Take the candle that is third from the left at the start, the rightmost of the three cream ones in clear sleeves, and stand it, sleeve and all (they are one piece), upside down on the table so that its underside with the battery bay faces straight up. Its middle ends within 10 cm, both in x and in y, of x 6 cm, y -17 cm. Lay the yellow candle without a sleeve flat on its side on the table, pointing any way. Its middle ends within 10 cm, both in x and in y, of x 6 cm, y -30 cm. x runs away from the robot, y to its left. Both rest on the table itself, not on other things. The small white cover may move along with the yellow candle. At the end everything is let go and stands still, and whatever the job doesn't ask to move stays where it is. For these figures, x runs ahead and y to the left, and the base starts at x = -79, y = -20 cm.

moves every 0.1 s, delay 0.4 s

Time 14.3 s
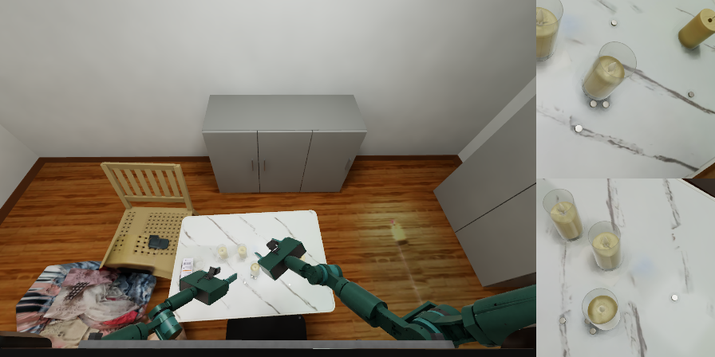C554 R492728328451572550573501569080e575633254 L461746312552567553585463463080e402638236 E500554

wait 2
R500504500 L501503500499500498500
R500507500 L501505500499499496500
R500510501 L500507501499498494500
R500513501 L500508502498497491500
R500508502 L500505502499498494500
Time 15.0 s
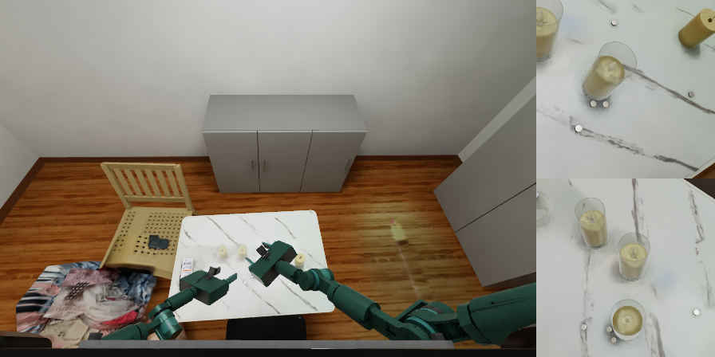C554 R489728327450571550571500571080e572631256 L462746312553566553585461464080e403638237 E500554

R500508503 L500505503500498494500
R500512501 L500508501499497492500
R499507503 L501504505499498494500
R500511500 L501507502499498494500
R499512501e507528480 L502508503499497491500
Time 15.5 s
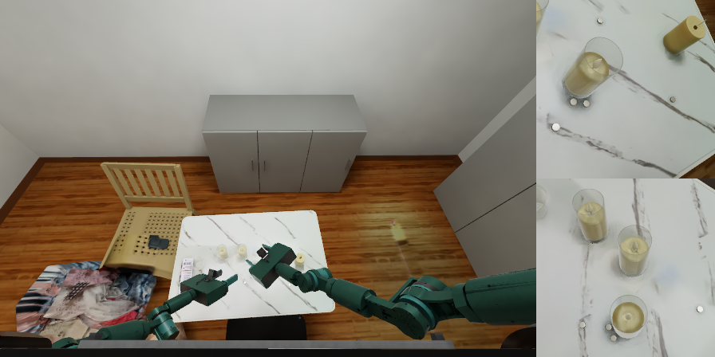C554 R489734326450571550571501570080e572631264 L461751311559561553581450468080e405639247 E500554

R501512499 L501508502499498494500
R502514497 L499509500499498494500
R500513500e503526481 L500509500499498492500e494522496
R500512499 L499510500499498494500
R501514497 L500509499499498494500
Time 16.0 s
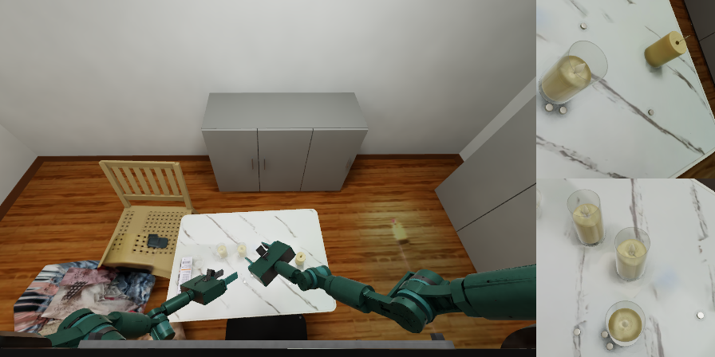C554 R489733327450571550571500570080e572630265 L462748312563555555575440473080e408638257 E500554

R500514500 L500509501498498492500
R500512500 L499509500499498494500
R500512499 L499509500499498494500
R500514499 L500510500498497492500
R500512499 L499509500499498494500
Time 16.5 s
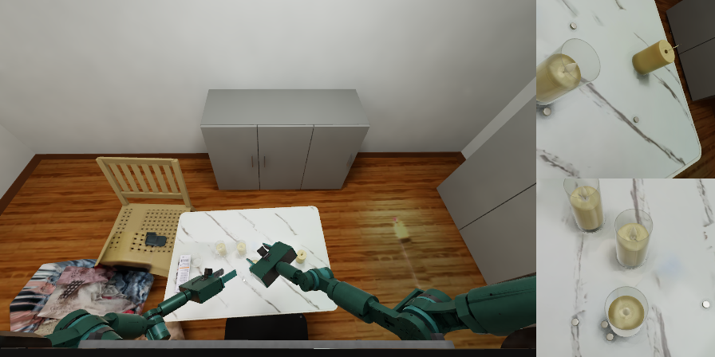C554 R489728328450570551571500570080e573631258 L462742312568547556567429478080e406637257 E500554

R499512499 L499509500499498494500
R499513500 L500509500499498492500
R500512499 L500508500499498494500
R500512499 L499509500499498494500
R500513500 L500510501499497492500
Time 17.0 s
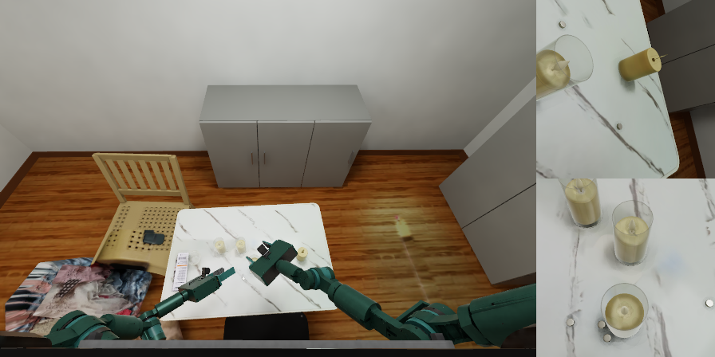C554 R489725328450570551571500570080e572632253 L462737313571539558558421482080e405638256 E500554

R500512500 L500509501499498494500
R500512499 L500509500499498493500
R500513500 L499509501499497491500
R500512499 L499509500499498494500
R500512499 L500510500499499494500
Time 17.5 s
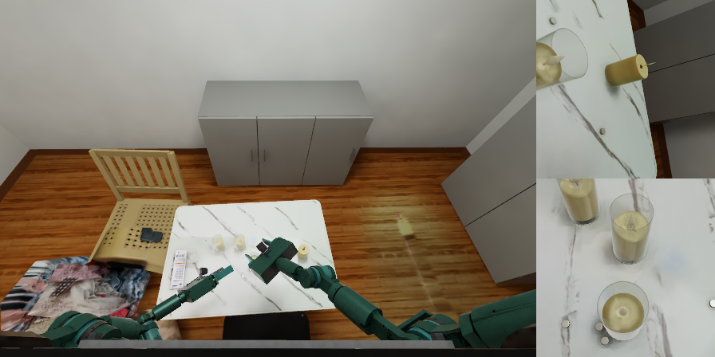C554 R489723327450571550571500570080e571632249 L462732312573532560549414487080e403639257 E500554

R499513500 L500510500499498492500
R499512500 L499509500499498494500
R500512499 L500509501499498493500
R500513500 L500509500499497492500
R500512499e505522499 L500509500499498494500
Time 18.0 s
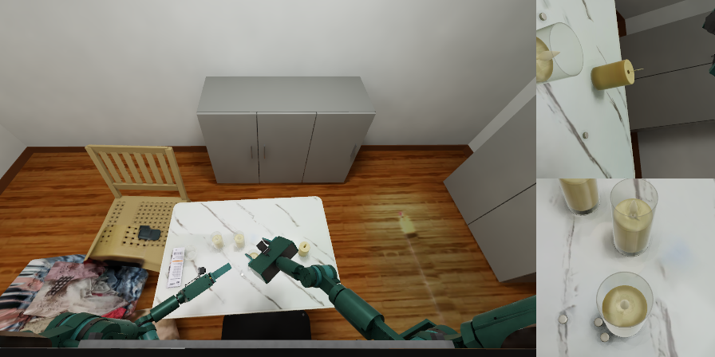C554 R489718328450570551571500570080e570631245 L462726312574524563537408491080e402638256 E500554

R500511499e507521500 L500509500499498494500
R501511500 L500508501499498493500
R500512500 L499509500498498494500
R500512499 L499508500499498494500
R500510500e506519502 L500507500499498495500
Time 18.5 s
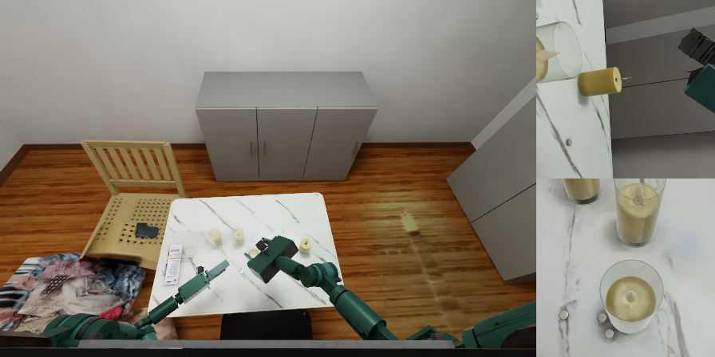C554 R488714327450571550571501571080e570631242 L462720313574516565526404494080e401639256 E500554

R500510500e508518504 L500507500499498496500
R501508501 L500506500499499496500
R500506500 L500505500499499497500
R500505500 L500504500500499497500
R500505500e508513505 L500503501500499496500
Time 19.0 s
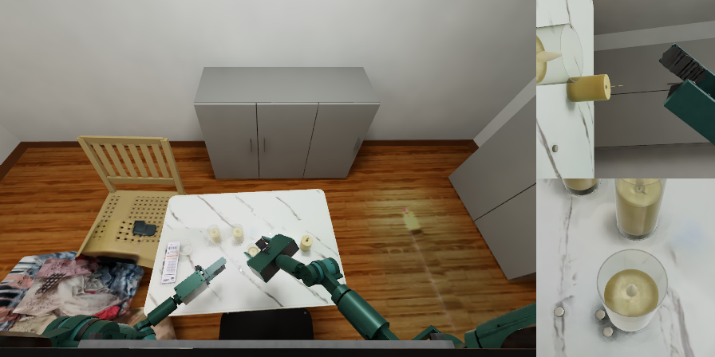C554 R489711326450571549571501571080e572632241 L461716313573510568516401497080e401639255 E500554

R500506500e510514507 L500505500499499497500
R501506501 L500504500499499498500
R500504501 L500503500500499497500
R500505500 L499504500
R500505499e507511506 L500504500500499498500
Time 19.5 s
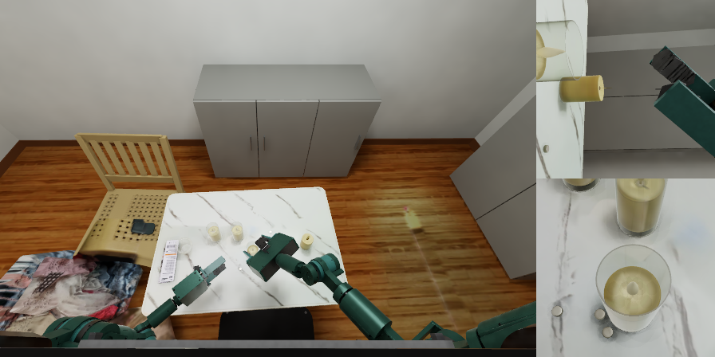C554 R489710326450571549571501571080e574633242 L461713313572507569510401499080e401639255 E500554

R500504499e509509508 L500503500
R501505501 L500504500499500498500
R500503501 L500503500499499497500
R500505500 L500503500500499497500
R500505500499500500500 L499504500500499497500
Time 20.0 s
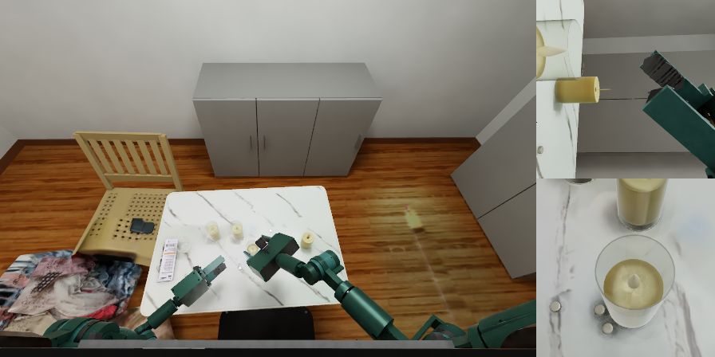C554 R489708327450571550571501570080e576633243 L461711313571504570507400499080e401639254 E500554

R500505500e507510508 L499504500
R500505500e509507510 L500504500499499498500e499504501
R501503501 Le499502502
hold
hold
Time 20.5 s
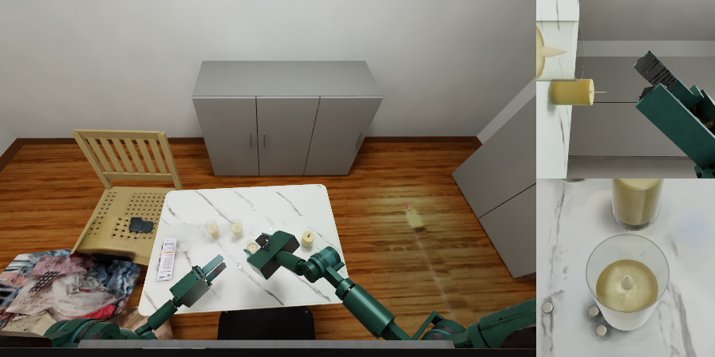C554 R489706327450571549571502570080e578634245 L461709313571502571502400500080e402639254 E500554

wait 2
R499506501
R499512502
R500509501
R499509502
R499512503e503501513
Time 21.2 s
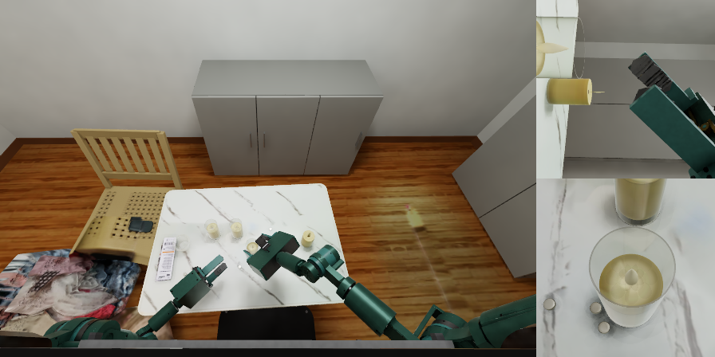C554 R489707327450571549571501571080e579634247 L462709312570501571500400501080e402639254 E500554

R499511503e503501514
R499511504
R498513503
R498512503
R498510504
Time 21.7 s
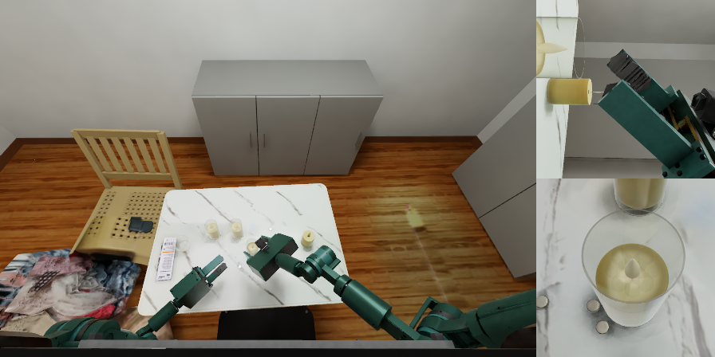C554 R488713328450571549571501571080e579634251 L462709312570501571500400501080e402639254 E500554

R497509504
R498508503
R498507503
R498505502
R498504502
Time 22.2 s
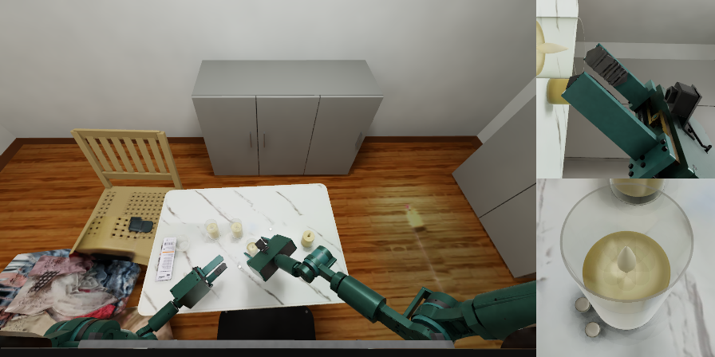C554 R488719329450572549571500571080e578633256 L462709312570501571500400501080e402639254 E500554

R498505502e499498510
R498505503e498498510
R498504503
R499505502
R498504502
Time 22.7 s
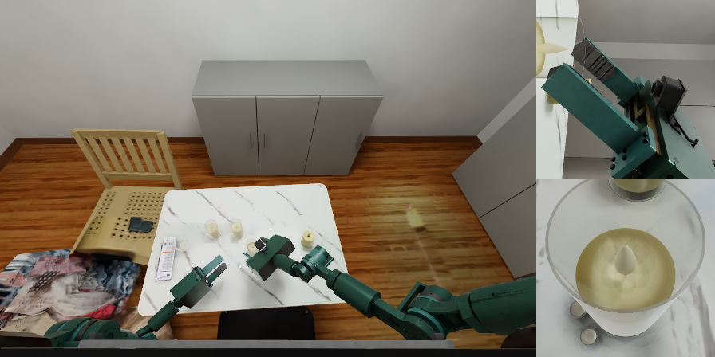C554 R487722330450572549571501570080e575632259 L462709312570501571500400501080e402639254 E500554

R498503502
R498503502
R498503502
R498503502
R498503502
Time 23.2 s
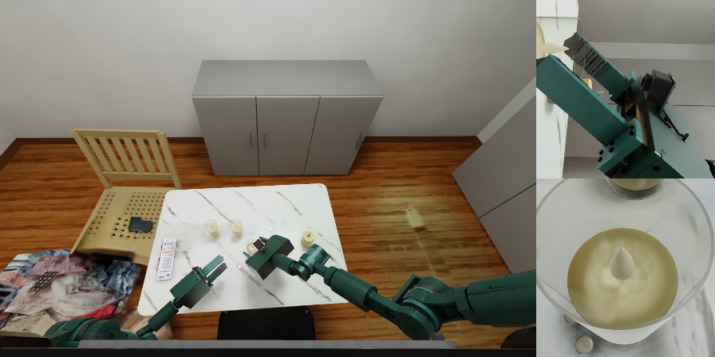C554 R486724331450572549571501571080e573631263 L462709312570501571500400501080e402639254 E500554

R498503502
R498503502
R498503502
R498503502
R498502501500500501460
